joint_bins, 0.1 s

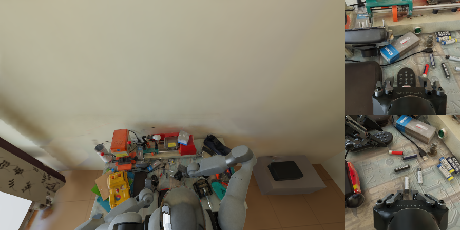R joints 25 57 -103 112 87 -20 14, 373 -5 11, 20 46 -87, 92 -39 0, 19. L joints 72 -34 14 -131 -75 23 -60, 369 168 24, 65 -8 -76, -12 -99 0, 61. Camera -59 24 1286, 66 -4 -75, -7 -100 -1

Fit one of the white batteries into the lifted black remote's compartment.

128 128 128 128 128 128 128 39 128 128 128 128 128 128 128 139
